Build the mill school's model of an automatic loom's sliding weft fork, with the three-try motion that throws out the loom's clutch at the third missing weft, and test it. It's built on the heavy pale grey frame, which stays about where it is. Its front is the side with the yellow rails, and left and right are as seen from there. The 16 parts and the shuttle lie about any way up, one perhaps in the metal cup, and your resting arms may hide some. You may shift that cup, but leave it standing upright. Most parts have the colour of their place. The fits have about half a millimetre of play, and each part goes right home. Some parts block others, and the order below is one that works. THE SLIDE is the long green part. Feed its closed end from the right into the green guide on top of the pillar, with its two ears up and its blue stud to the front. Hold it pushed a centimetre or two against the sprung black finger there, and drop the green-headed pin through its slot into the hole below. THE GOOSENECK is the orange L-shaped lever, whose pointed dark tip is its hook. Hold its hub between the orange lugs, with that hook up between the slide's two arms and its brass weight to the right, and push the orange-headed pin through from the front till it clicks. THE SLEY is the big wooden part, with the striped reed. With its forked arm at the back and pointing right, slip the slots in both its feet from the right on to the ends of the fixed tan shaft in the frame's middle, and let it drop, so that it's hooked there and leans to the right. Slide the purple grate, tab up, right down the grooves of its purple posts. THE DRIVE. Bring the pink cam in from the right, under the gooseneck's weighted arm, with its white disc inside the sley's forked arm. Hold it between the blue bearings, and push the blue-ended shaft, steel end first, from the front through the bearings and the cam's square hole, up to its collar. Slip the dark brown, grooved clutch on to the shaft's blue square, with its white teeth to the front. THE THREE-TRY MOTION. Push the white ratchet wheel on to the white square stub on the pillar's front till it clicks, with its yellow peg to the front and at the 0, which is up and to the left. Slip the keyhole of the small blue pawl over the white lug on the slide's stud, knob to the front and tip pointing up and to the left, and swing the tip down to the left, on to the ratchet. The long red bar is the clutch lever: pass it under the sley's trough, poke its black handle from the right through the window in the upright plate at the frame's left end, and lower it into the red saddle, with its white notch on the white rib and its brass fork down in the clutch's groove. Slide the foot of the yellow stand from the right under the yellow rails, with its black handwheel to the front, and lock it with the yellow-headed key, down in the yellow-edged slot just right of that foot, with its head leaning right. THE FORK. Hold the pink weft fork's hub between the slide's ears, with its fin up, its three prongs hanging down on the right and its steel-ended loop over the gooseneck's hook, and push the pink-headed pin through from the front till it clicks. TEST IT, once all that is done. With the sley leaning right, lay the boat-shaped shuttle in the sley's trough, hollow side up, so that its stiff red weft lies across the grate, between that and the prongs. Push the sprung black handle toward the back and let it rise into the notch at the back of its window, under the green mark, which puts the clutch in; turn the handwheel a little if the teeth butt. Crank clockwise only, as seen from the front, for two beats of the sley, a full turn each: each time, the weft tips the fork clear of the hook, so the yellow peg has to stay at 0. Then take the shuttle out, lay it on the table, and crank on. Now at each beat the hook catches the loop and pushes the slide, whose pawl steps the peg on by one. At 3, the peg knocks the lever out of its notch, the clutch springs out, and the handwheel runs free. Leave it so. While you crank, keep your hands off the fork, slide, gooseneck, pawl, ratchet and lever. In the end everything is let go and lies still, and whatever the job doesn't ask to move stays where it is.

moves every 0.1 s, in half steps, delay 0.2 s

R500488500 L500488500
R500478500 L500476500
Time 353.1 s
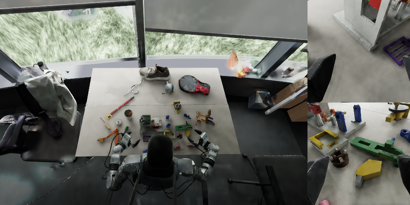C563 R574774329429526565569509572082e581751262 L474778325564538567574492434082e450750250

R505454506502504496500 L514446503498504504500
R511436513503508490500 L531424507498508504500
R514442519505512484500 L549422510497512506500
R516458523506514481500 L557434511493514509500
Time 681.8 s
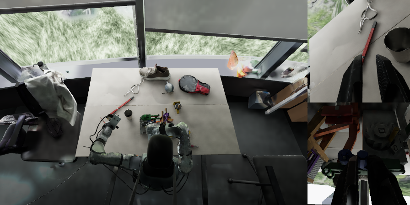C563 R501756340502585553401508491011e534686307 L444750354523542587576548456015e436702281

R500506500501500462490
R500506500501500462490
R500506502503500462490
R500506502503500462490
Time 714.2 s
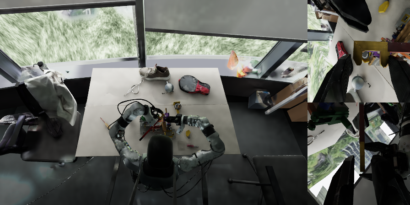C563 R521726337409536520460435436020e585699292 L516724342576565507442572461044e452722315

R484512503
R482514504
R484512501
R490510501
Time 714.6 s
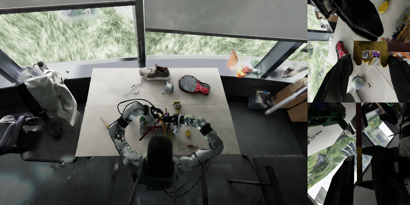C563 R517727338409535520461434436020e584699294 L516724342576565507442572461044e452722315

R490510501
R488512501
R490512499
R496510498
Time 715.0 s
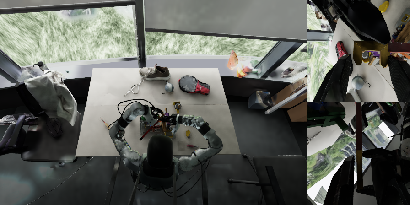C563 R515728338409535520461434436020e583700296 L516724342576565507442572461044e452722315

R500508498
R500506498
R500506498
R500506498
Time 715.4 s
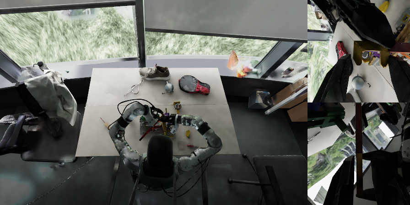C563 R514728338409535520461434436020e583700296 L516724342576565507442572461044e452722315

R500504498
hold
hold
hold
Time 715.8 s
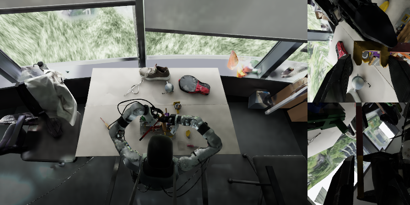C563 R514729338409536520460434436020e583700296 L516724342576565507442572461044e452722315

R502502502502500498500
R504504504
R504504502
R502504502
R502502502502502498480
R502502502502502498480
R502500502500500500493
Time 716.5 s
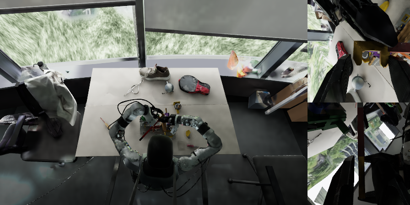C563 R515729338409536520460434436008e583700296 L516724342576565507442572461044e452722315

R502500500500500500494
R502500500500500500494
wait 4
L500500500500500500514
L500500500500500500511
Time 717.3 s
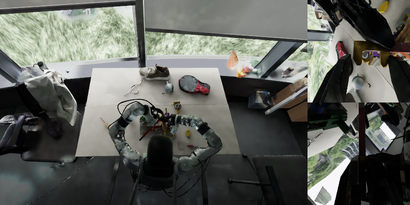C563 R515729338409536520460435436008e583700296 L516724342576565507442572461044e452722315

L500500500500500500508
hold
hold
hold
